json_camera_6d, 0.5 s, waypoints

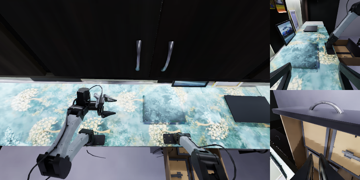R 368 630 691, 61 34 71, -79 33 52, 13. L -125 98 715, 99 6 12, 2 84 -54, 79. Camera 1112, 2 -53 -85
{"right": {"position": [0.368, 0.630, 0.691], "rotation": [0.056, 0.882, -0.468, -0.790, 0.326, 0.520], "gripper": 0.013}, "left": {"position": [-0.125, 0.098, 0.715], "rotation": [0.136, -0.532, -0.835, 0.017, 0.844, -0.535], "gripper": 0.079}}

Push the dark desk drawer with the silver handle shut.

{"right": {"position": [0.326, 0.672, 0.655], "rotation": [0.111, 0.942, -0.317, -0.879, 0.242, 0.410], "gripper": 0.000}, "left": {"position": [-0.125, 0.098, 0.716], "rotation": [0.141, -0.542, -0.829, 0.021, 0.838, -0.544], "gripper": 0.080}}
